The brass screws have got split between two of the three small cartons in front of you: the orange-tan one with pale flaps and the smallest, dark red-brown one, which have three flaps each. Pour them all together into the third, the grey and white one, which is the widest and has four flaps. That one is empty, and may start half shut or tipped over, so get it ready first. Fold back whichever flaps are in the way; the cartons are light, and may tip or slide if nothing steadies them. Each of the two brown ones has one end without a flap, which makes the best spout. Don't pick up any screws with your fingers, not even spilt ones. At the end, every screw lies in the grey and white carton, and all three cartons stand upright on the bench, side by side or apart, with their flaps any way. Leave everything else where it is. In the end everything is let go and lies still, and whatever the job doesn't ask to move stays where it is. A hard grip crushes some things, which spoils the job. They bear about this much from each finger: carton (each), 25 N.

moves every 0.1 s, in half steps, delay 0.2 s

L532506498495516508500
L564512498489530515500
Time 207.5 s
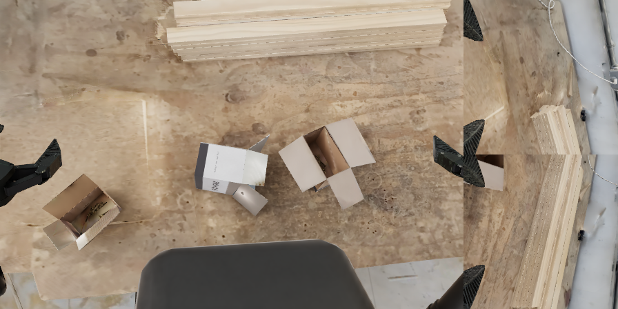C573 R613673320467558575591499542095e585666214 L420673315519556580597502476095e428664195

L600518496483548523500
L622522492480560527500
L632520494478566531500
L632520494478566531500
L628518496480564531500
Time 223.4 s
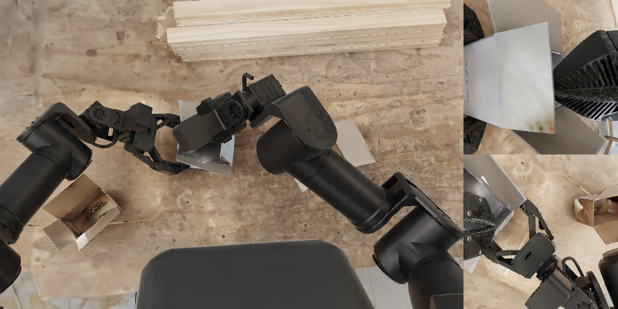C573 R484700318451587503451469582002e579656260 L492729319583555490488501401078e415652255

R460528504e479492517
R468534502e487490517
R510512499498506494500
R540486494495510490500
R565464488495514486500
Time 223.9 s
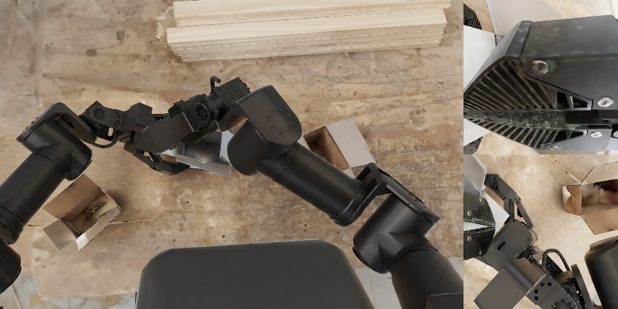C573 R473705318451587503451470582002e572655264 L492729319583555490488501401078e415652255

R581458485495518484500
R574464465495520482500
R565474448495520480500e537480514
R538488440493514484500e527478520
R529496452497510486500
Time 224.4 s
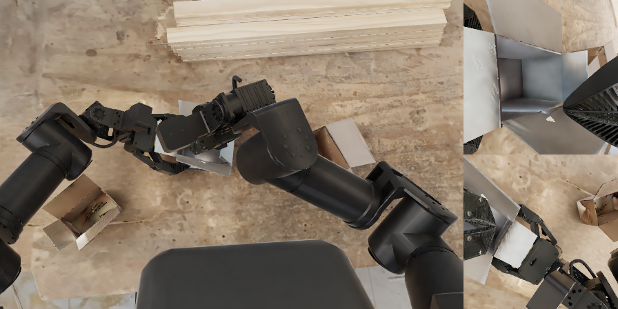C573 R489697312464593504461481590002e578654263 L492729319583555490488501401078e415652255

R510522443500506494500
R496546430
R496568436e514514475
R499572456e513510479
R510530503498506492500
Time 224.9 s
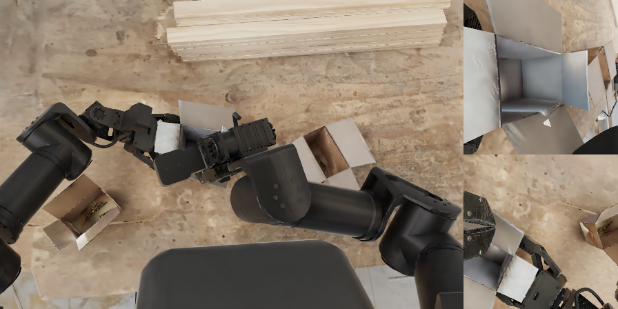C573 R492702298470595504466485593002e580654263 L492729319583555490488501401078e415652255

R512494531493512486500
R508466566495518482500
R509458582495522478500
R513476585497520480500e455434577
R517494581499518484500e468442560
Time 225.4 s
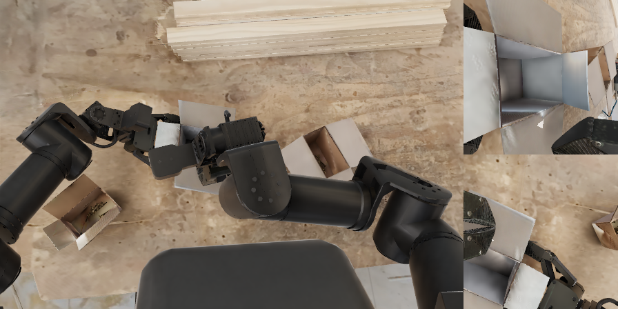C573 R495705301481598500473495596002e576650269 L492729319583555490488501401078e415652255

R522506563499514488500
R515510545500510492500
R507510522500504496500
R501502510e499488508
Re500490508
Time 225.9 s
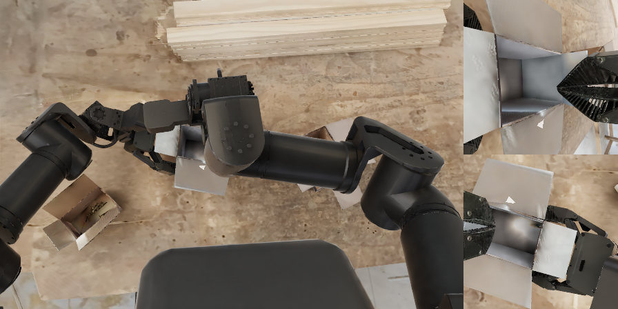C573 R499706316493600499485500599002e569641279 L492729319583555490488501401078e415652255

R502496504
hold
hold
hold
hold
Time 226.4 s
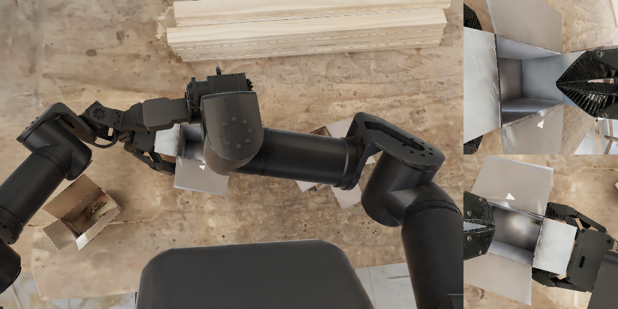C573 R499705317493600499484499599002e569640280 L492729319583555490488501401078e415652255

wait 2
R516492499
R532484498
R542480497
R544478499e545472511
R548484499500504502500e554476505
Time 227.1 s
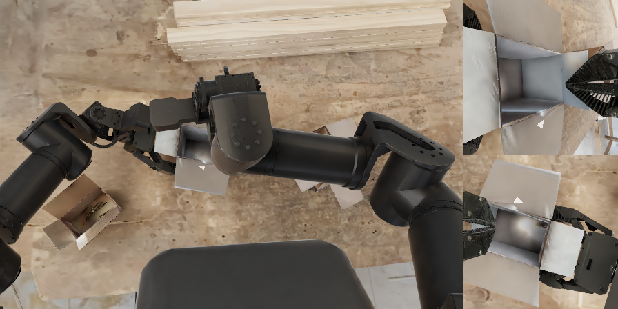C573 R501704316492600499484500599002e572639280 L492729319583555490488501401078e415652255

R552486503502506506500
R556500499501512514500
R558512492497516520500
R553528489495518522500 L498500500498500500517
R547538489496520524500 L498500500498500500517
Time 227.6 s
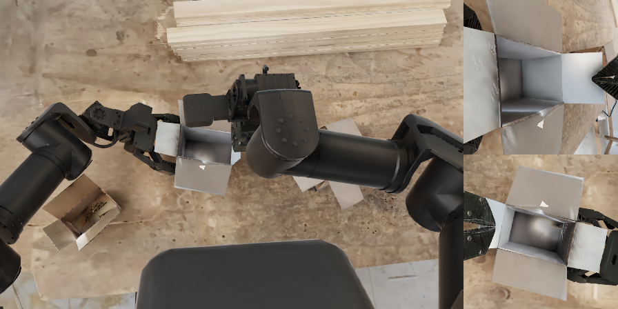C573 R514701316485599501490498600002e587638276 L492729319583555490488501401078e415652255

R535546486496522528500 L484486503500500500515
R529550486496524530500 L470472506500500498507
R527512484497522520506 L448456507
R529472486499520510506 L438444510
R553456481509534511518 L438422498502494500500
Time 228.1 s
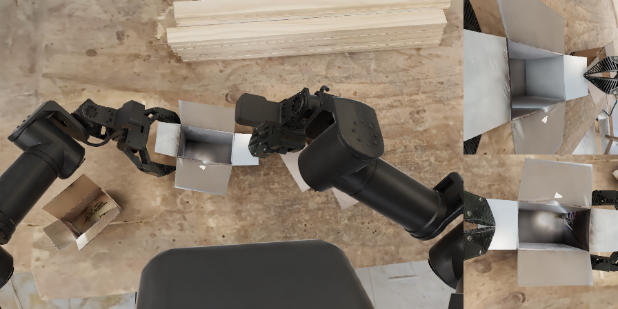C573 R523708315463593504509499600002e600649254 L487726319583555489488499401095e411650253

R584468469513550517517 L443404484500488502500
R607498441509556519532 L445398457500482504500
R612514433507558520525 L446398445498478504500
R610522427505558522536 L433436420496472506500e407396398
R612522427507560522526 L418470407497466508500e420370399
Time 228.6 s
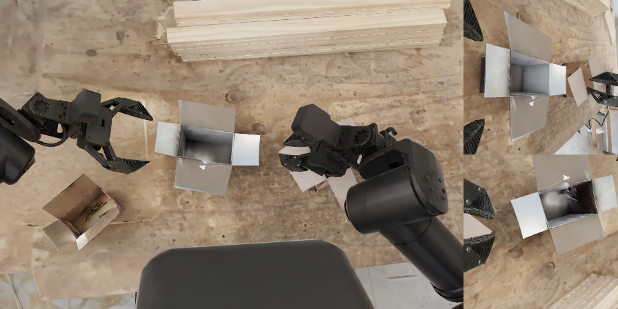C573 R541700311457585530546492589027e605653227 L471706316582557500500499400095e391635242

R616534427507562522536 L411496391493464508500
R616542429507562522526 L409498391493464508500
R598552438503554518528 L409502389491464509500
R577556449503542514517 L409506385489462509500
R538536472500522508510e484472461 L407506388489460509495
